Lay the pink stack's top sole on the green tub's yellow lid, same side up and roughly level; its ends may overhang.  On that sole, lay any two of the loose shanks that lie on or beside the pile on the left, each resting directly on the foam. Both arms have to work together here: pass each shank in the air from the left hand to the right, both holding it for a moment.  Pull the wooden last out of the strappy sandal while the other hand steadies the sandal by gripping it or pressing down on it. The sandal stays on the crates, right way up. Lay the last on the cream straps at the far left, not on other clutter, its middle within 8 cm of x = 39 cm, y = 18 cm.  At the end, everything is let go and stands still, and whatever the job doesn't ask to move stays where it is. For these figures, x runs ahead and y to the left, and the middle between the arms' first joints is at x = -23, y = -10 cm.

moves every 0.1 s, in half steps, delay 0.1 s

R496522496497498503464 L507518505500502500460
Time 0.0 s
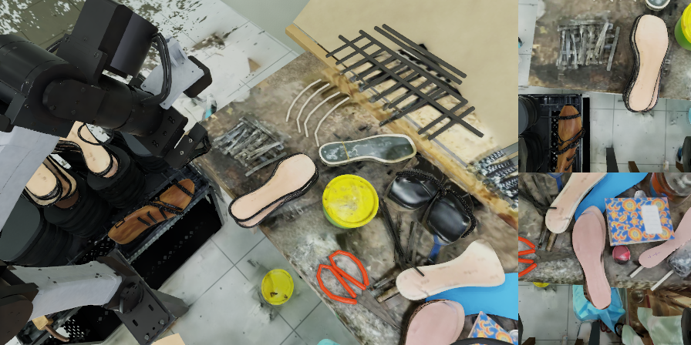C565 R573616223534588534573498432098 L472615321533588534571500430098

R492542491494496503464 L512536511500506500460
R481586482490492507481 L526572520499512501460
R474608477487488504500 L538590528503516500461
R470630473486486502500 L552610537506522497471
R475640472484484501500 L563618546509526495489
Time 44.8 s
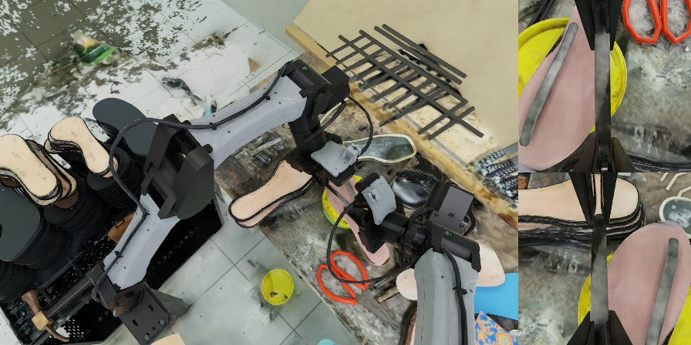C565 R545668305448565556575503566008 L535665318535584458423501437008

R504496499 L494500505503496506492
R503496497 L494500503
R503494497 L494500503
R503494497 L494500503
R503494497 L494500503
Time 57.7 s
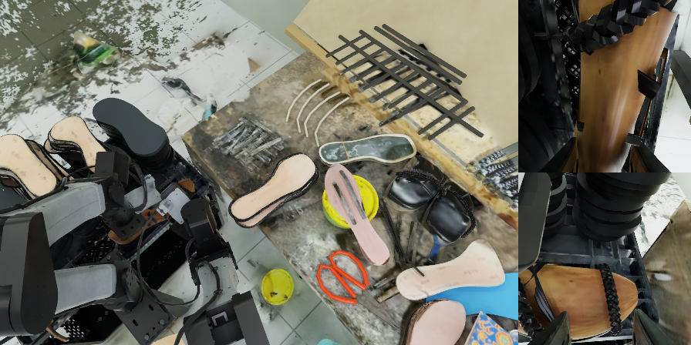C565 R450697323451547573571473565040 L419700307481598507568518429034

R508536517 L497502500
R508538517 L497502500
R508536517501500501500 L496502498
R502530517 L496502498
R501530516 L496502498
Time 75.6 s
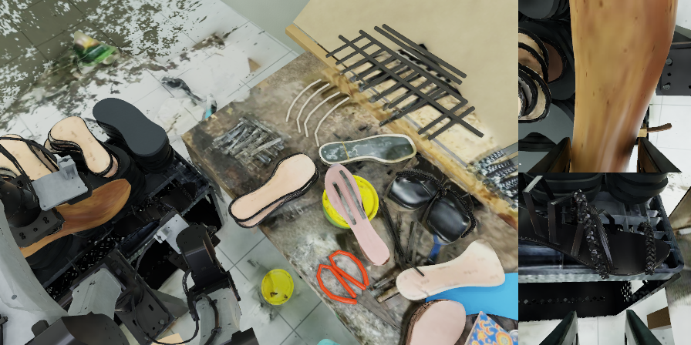C565 R454694300453559566572483567030 L406648295488598515562519424042

R603410426494526514500 L592474576528500475490
R607398436496526514500 L603476582527496476490
R604394439494522514500 L607476587527490479490
R595398444494518514500 L619478597528484477490
R591408446489514512500 L629480608528480475490
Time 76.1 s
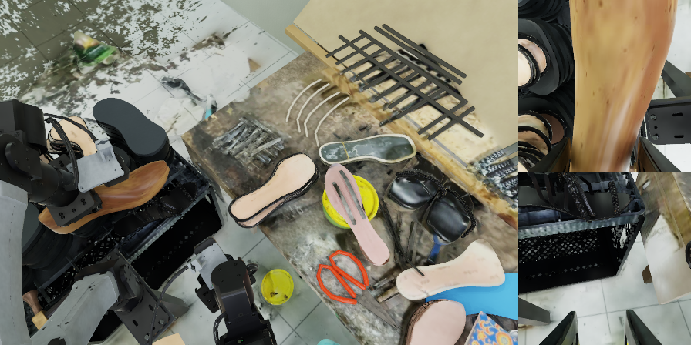C565 R477679281460564566581492558030 L425648305500598522555518419042

R568436456490510509500 L637482617530476473490
R547456463490506507500 L642480623531474472490
R521480478494502505500 L649474627534476469490
R506486495 L656470632536478468490
R500484508505500503500 L660466633537480467490
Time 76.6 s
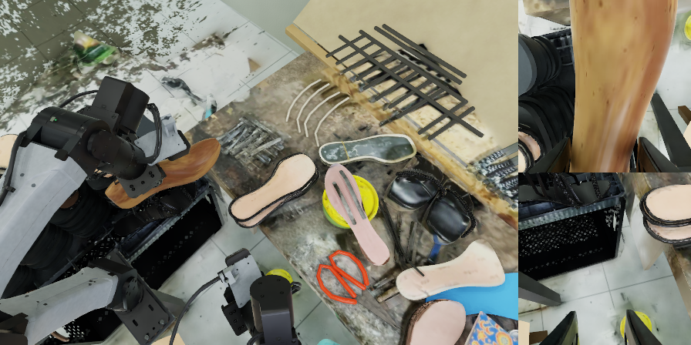C565 R489669271461568562585501552030 L450651319506597525557517420042

R500478518510502502500 L665464634537482464490
R502474523514502501500 L665464634537484464490
R501472526515502502500 L667464632535488464490
R500470527517502501500 L664466635533490465490
R500470527517502501500 L664466635532492466490
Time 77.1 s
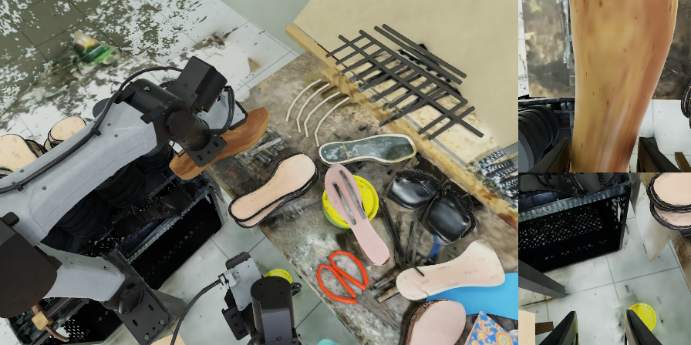C565 R489671269461571559585503553030 L477655338511594533562519424042

R500470527517502501500 L660468633530492468490
R500470527517502501500 L656468632530494470490
R500470527517502501500 L651470630528494472490
R500470527515502502500 L647472629525496474490
R500472524515502502500 L645474626523496474490
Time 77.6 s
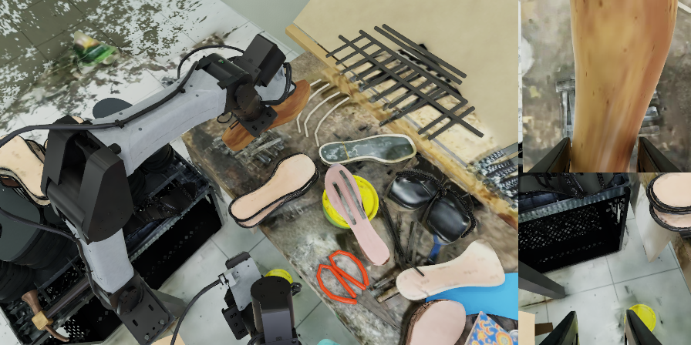C565 R489670270461570560585502553030 L502660359516591539565520426042

R500476521513502502500 L642476623521496476490
R500478518511502501500 L625488603518498478490
R502480517510502502500 L609500585514498482490
R502482514508502500500 L579512555512498487490
R502482514508502500500 L559518539509498489490
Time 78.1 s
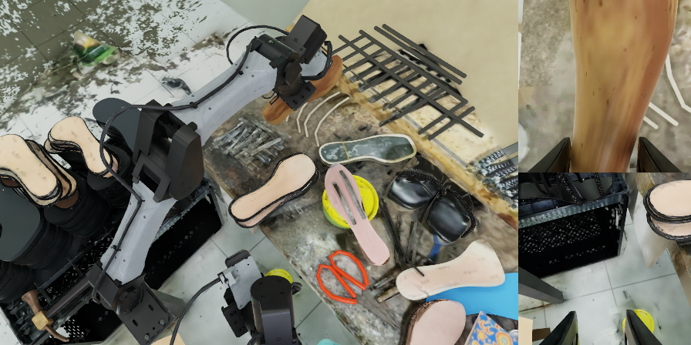C565 R488669271461568561585501553030 L523667380520588544566521428042

R502482514508502500500 L544516525509498489490
R502482514508502500500 L547508528511498485490
R502482514508502500500 L546496531515498481490
R502482514508502500500 L548488532517498480490
R502486511506502500500 L548494530517498480490
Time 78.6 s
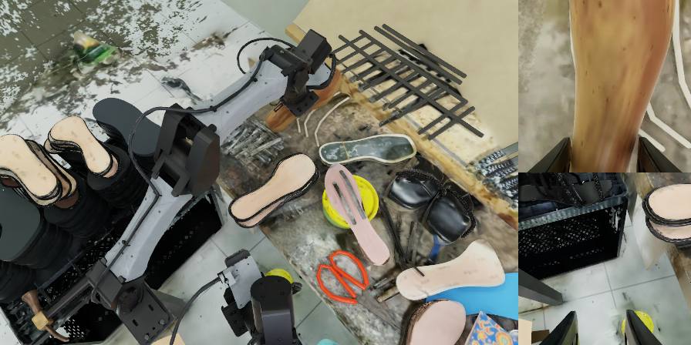C565 R488669271461568562585501553030 L524678381516590540566521427042

R502490509 L545506527515500481490
R502492509 L545518527514500482490
R502492509 L544524522511500482490
R502492509 L542530516508500485490
R502492509 L542538514508502485490
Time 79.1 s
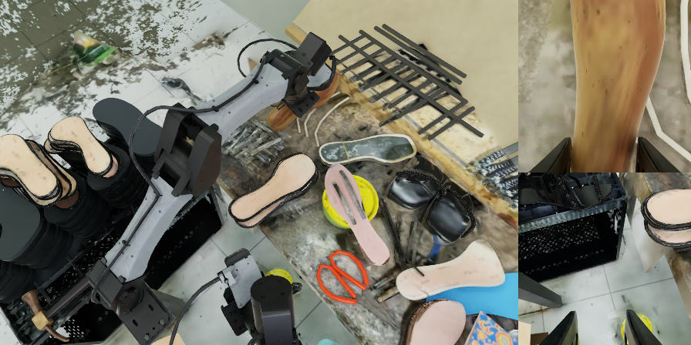C565 R488668272460567563585501553030 L525680384517588544566523429041

R502492509 L542544511505502485490
R502492509 L539548508504502486490
R503494506 L537540502502502487490
R501498504 L535540503499502487490
L537538502499502487490
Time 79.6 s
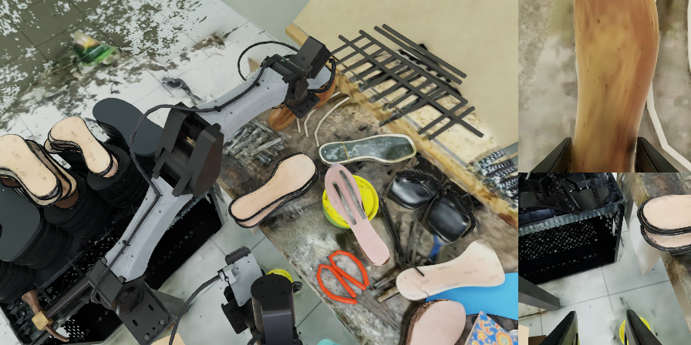C565 R489667273461566564585500552030 L526682385517587546567524430040

L537540502499502487490
L537538502501502489490
L535538503501502489490
L535538503501502489490
L537540502499502487490
L537540502499502487490
L535540501499502487490
L535540501501502489490
L517520501501502489535
L500500500501502489535
L500500500501502489530
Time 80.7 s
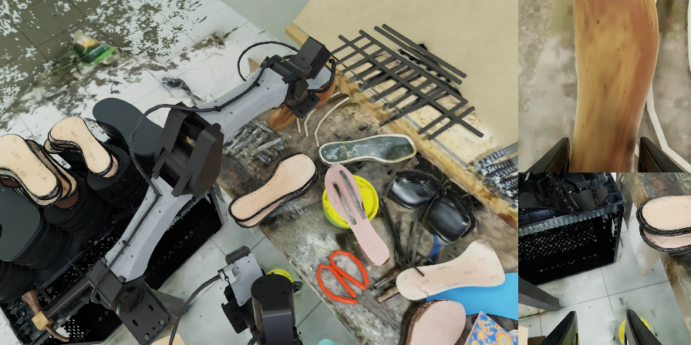C565 R489667273461566564585500552030 L526683385518587546567524430058

L510478499502504487500
L518434508507502483500
L517412504508504482500
L510384493508504485500
L504360483506504486500
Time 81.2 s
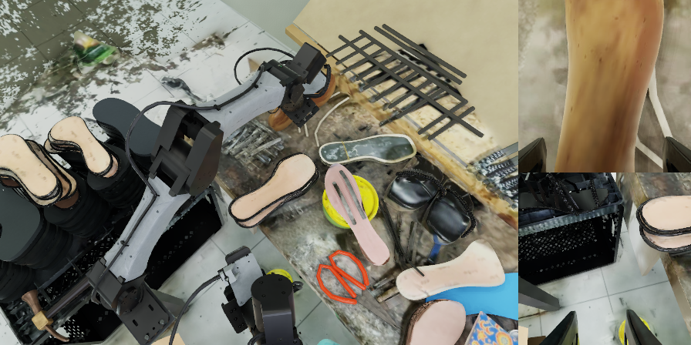C565 R489667273461566564585500552030 L524684383517588544567522429074

L487346458511504482500
L474344435515504478500
L461360411517504474500
L469374412523504469500
L485404435521502470500
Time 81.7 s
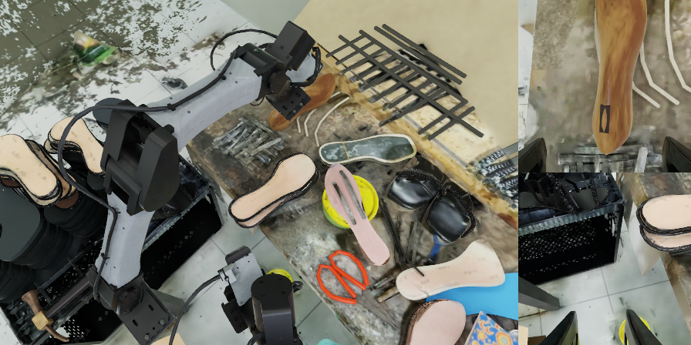C565 R489667273461566564585500552030 L514660372521585549568523430074

L503432452519502473500
L521458478513502478500
L525482491508502485500
L524488500505502488500
L523490498505502488500
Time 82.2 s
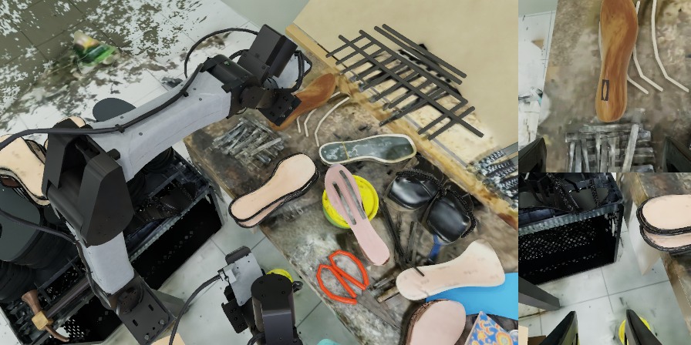C565 R489667273461566564585500552030 L510649365528579555570523432074

L521492497503502489500
L520492495503502489500
L521490497503502489500
L520490495503502489500
L520488495503502489500
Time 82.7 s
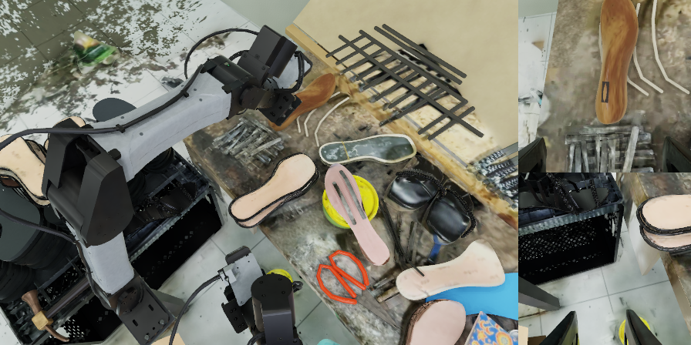C565 R489667273461566564585500552030 L511650365529578556570523432074

L520490495502502490500
L520488495503502489500
L520488495503502489500
L520488495503502489500
L520488495502502490500
L520488495502502490500
L517488495502502490500
L516488497502502490500
L516488497503502492500
